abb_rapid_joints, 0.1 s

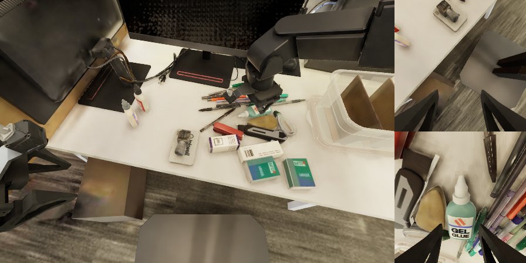R joints -81 26 108 -75 -63 54 67, 561 -161 36, -3 -20 -98, 94 33 -10, 48. L joints -38 -68 27 145 72 -19 -68, 292 243 171, 24 -43 -87, -87 -50 0, 56. Torso joints 100. Base. Camera 219 26 461, 50 0 -87, 0 -100 0
T_ROB_R: MoveAbsJ [-80.9,25.6,108.2,-74.9,-62.5,54.5,67.1], vmax, fine, tool0;
T_ROB_R: g_MoveTo 48.2;
T_ROB_L: MoveAbsJ [-37.5,-68.1,26.8,144.6,72.2,-18.6,-67.9], vmax, fine, tool0;
T_ROB_L: g_MoveTo 56.3;
Set_torso [100.0];
Set_base [0.0,0.0,0.0];

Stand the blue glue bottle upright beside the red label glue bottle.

T_ROB_R: MoveAbsJ [-80.1,25.6,108.2,-74.3,-61.4,54.5,66.4], vmax, fine, tool0;
T_ROB_R: g_MoveTo 48.8;
T_ROB_L: g_MoveTo 57.2;
